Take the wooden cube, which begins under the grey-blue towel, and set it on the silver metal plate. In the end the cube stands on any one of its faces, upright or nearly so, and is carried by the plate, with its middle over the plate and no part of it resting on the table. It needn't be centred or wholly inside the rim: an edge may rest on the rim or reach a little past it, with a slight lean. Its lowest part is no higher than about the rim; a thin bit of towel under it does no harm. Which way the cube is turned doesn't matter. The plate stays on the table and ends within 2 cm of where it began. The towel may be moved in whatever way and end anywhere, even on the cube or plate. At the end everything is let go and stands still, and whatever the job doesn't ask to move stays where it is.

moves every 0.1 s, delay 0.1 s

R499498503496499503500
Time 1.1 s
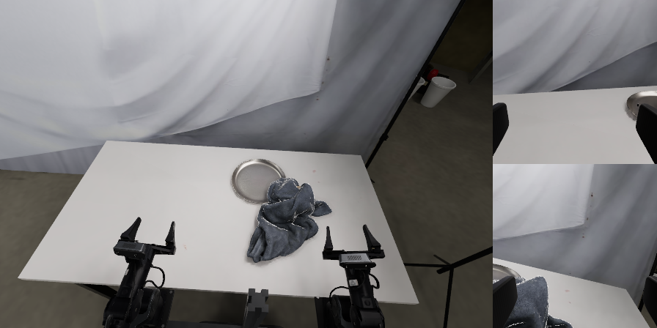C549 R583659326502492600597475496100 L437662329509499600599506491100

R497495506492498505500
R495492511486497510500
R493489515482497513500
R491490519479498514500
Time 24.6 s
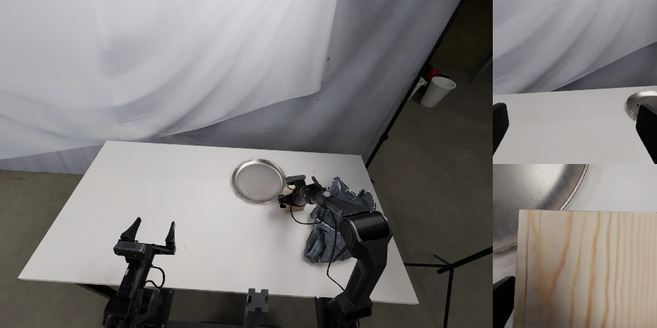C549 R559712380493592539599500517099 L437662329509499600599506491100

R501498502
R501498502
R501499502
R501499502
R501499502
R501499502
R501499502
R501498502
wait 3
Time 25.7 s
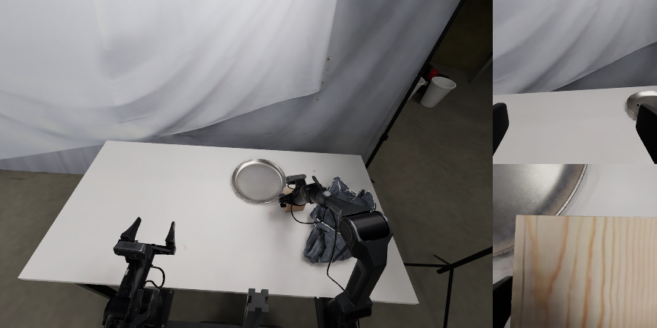C549 R559711381493592539599500517099 L437662329509499600599506491100

hold
R501500500500500500460
R501500500500500500460
R500500499500500500460
R499500499500500500460
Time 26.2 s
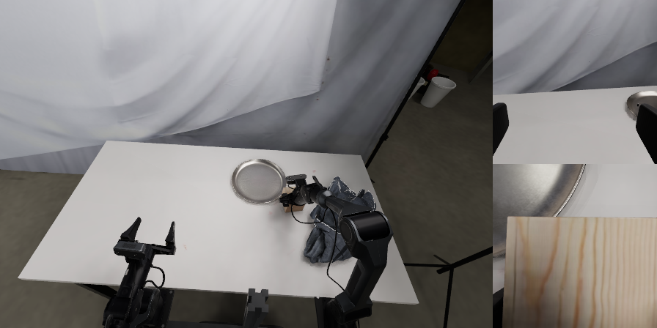C549 R559711381493592540599500516080 L437662329509499600599506491100

R499500499500500500460
R499500499500500500460
R499486499
R499472499
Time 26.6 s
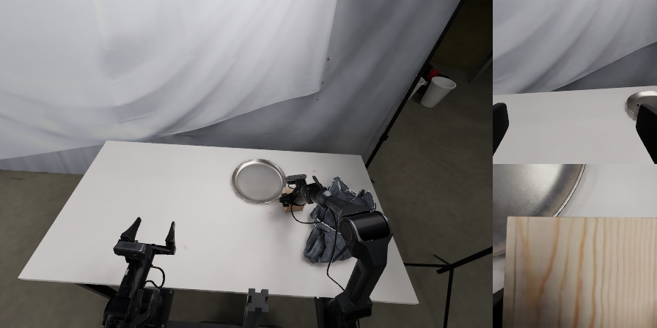C549 R559711381493592539599500516080 L437662329509499600599506491100

R492454504
R485437512
R474448521
R465467523
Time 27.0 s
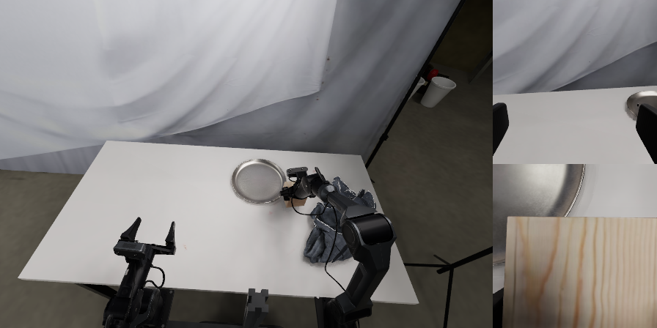C549 R557697385495592538599499516080 L437662329509499600599506491100

R461484523
R471494515
R473496516
R470495520
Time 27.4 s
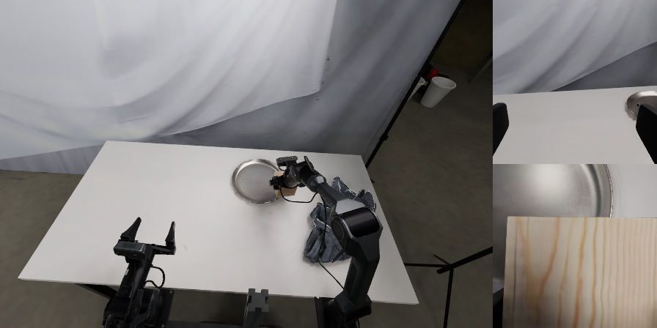C549 R547696392494592538599500516080 L437662329509499600599506491100

R465494525
R471493518
R471496517
R471498518
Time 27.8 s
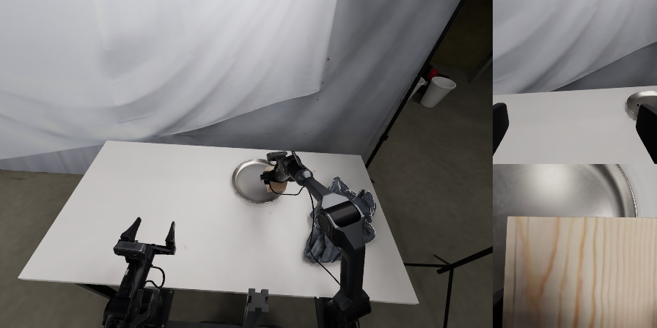C549 R538698399494592538599500516080 L437662329509499600599506491100

R470499520
R476497514
R480497511
R483497509
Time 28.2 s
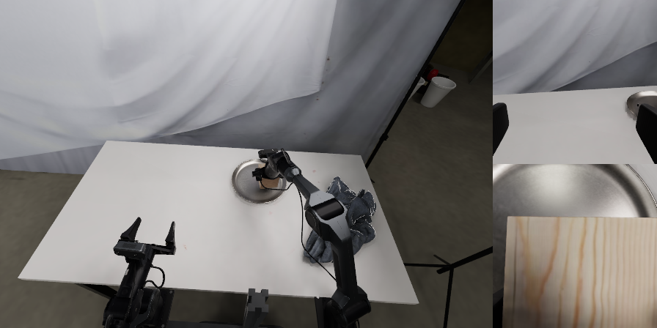C549 R531701405494593537599500516080 L437662329509499600599506491100

R484497509
R486497507
R487495506
R489493505
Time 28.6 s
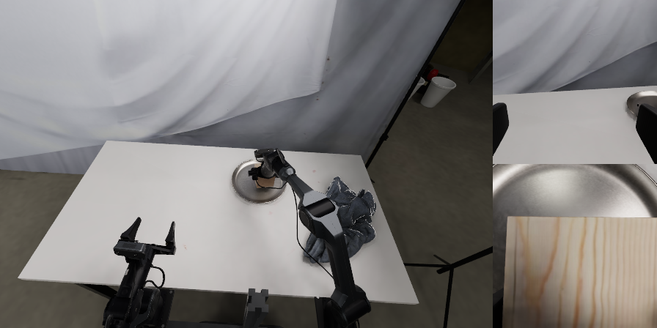C549 R527705408495593537599500516080 L437662329509499600599506491100

R489492504
R489492504
R489492504
R490491503
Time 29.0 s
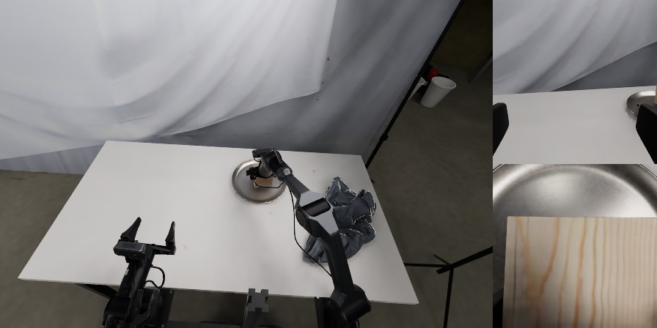C549 R525706410495593537599500516080 L437662329509499600599506491100

R493489501
R494488500
R495487500
R495487500
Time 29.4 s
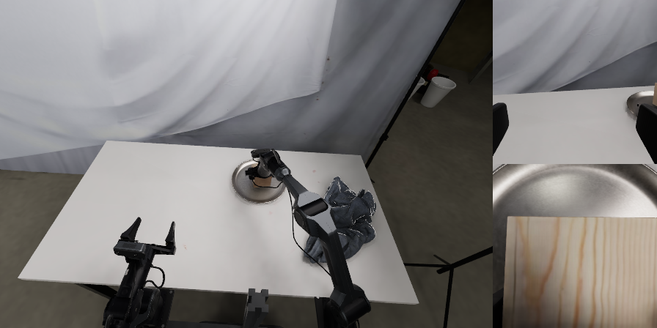C549 R525707410495593537599500516080 L437662329509499600599506491100

R495487500
R495487500
R496489500
R497490500
R499492501
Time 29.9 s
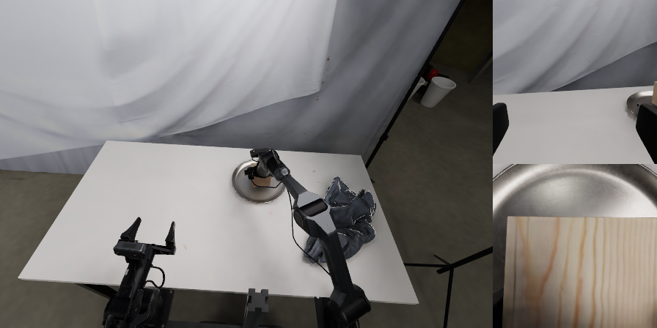C549 R524706410495593537599499516080 L437662329509499600599506491100

R500493501
R500494501
R500495501
R500494501
R500494501
R500494501
R500495500
R500495500
R500495500
R500495500
R500496500
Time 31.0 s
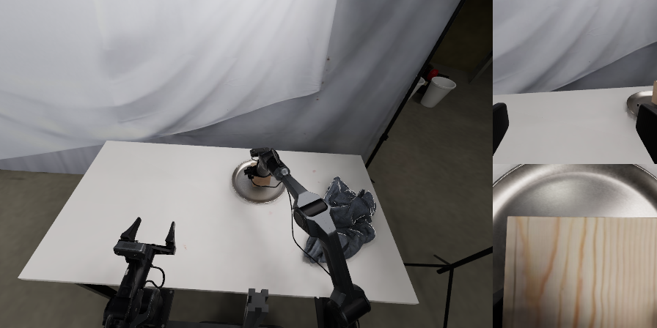C549 R523705410494592538599499516080 L437662329509499600599506491100

R500497500
hold
hold
hold
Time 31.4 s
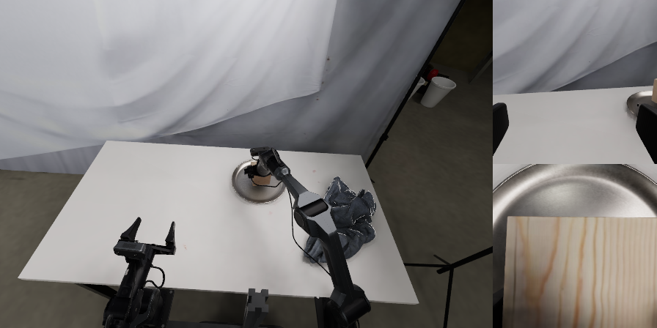C549 R523704410494592539599500516080 L437662329509499600599506491100

R500508500
R500513500
R499516500
R499512501
R499511502
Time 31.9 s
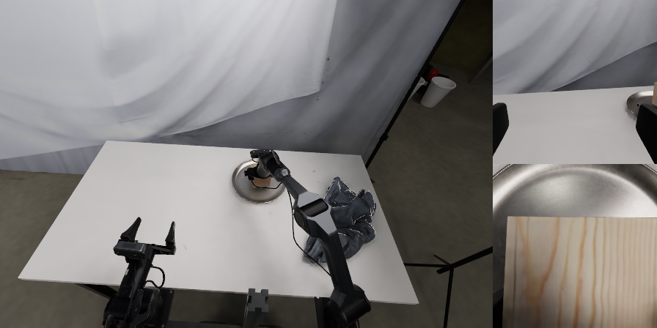C549 R524707409495592538599499516080 L437662329509499600599506491100

R499510502
R499511502
R499513501
R499514501
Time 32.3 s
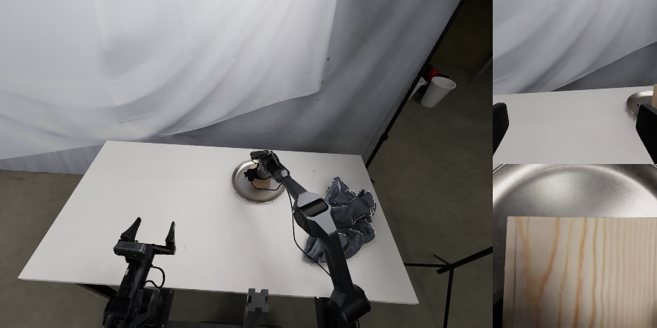C549 R524709410494592539599499516080 L437662329509499600599506491100

R499514501
R499512501
R499509501
R499508501
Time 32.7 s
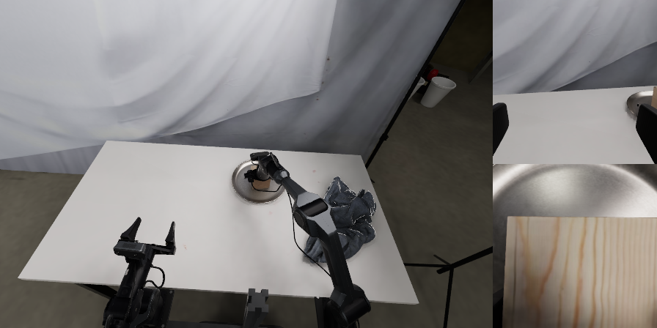C549 R524711410494592539599500516080 L437662329509499600599506491100

R499508500
R500507500
R499507500
R500508500
R500507500
R500507500
R500507500
R500507500
R500507500
R500507500
R500507500499499500521
R500507500499499500521
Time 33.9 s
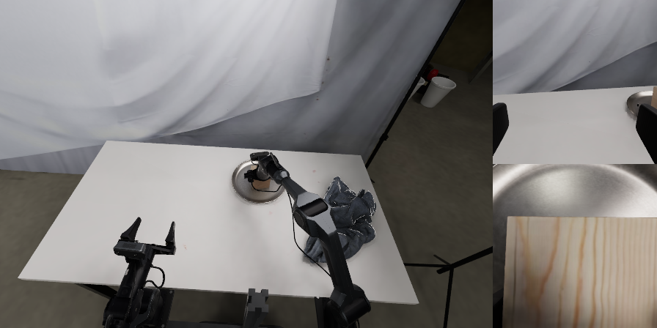C549 R524711410494592539599500516083 L437662329509499600599506491100

R500507500499500500516
R500508500
R500508499
R500509499
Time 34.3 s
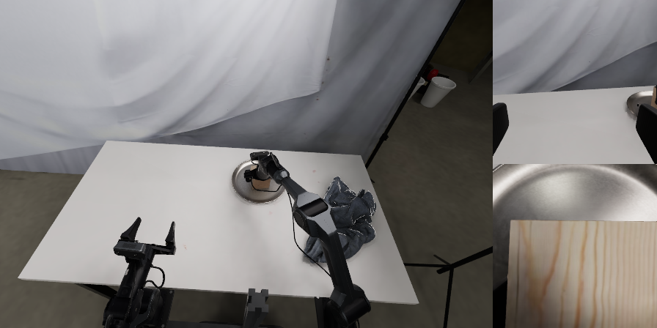C549 R523710410494591540599500516099 L437662329509499600599506491100

R501510499
R502497493
R503483487
R505466477
R506456469497500499500
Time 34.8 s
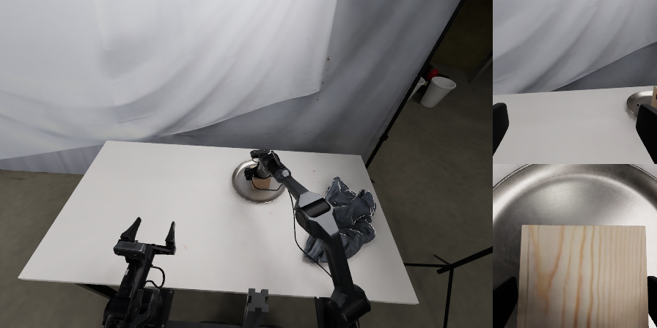C549 R524702409493590542599501516099 L437662329509499600599506491100

R507452465496500498500
R508451464495500498500
R507474473495500498500
R505496484495500497500
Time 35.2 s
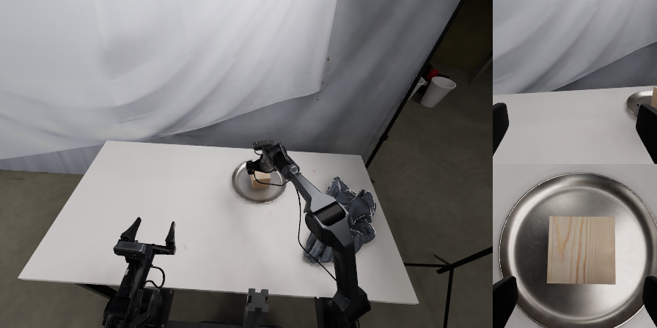C549 R525680400492590544599501516099 L437662329509499600599506491100

R502512492495500498500
R502518494494500497500
R502518495494500497500
R502518495494500498500
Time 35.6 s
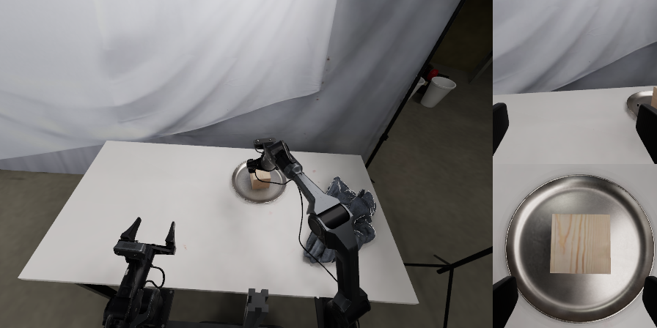C549 R525679399492590543599501516099 L437662329509499600599506491100

R501517496495500498500
R501517497495500498500
R501517497495500498500
R501516496495500498500
R501516497496500498500
R501516497496500498500
R501516497496500498500
R501516497496500498500
R500516497496500498500
R501515497496500498500
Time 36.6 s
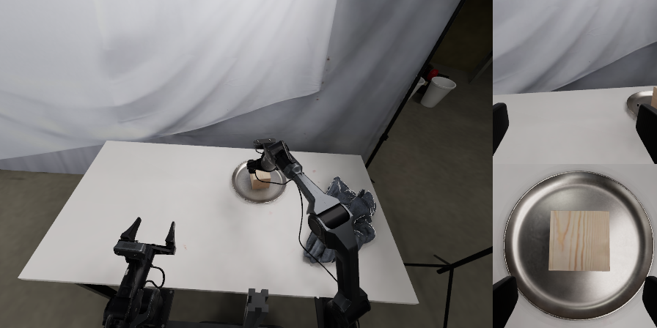C549 R525680399493590542599500516099 L437662329509499600599506491100

R501513497496500499500
R501510497497500499500
R501508497
R501508498
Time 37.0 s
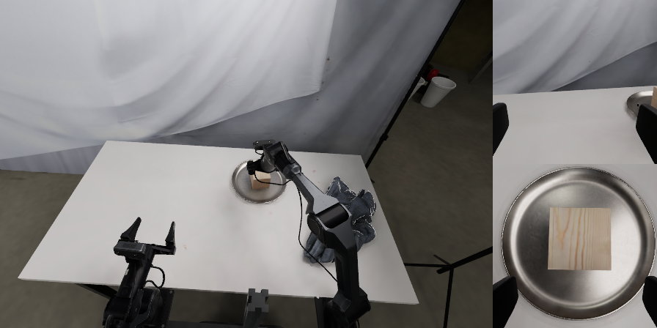C549 R525681398493591541599500516099 L437662329509499600599506491100

R501508498
R501508498
R501508498
R501508498
R501508498
R501507498
R501507498
R501506498
R501505498
R501505498
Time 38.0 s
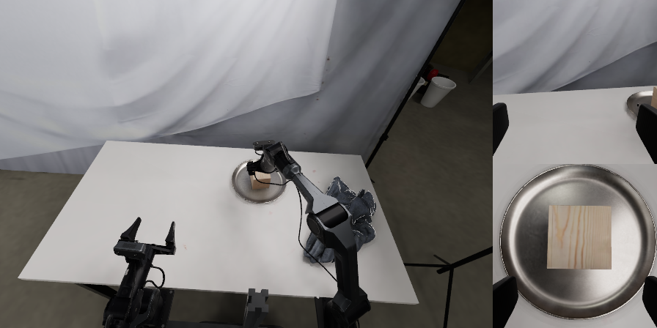C549 R525682398494591540599500516099 L437662329509499600599506491100

R501504498
R501504499
R501504499
R501504498
R500504498
R500504499
R501503499
R500503499
R500503499
R500503499
R500503499
R501502499
R500502499
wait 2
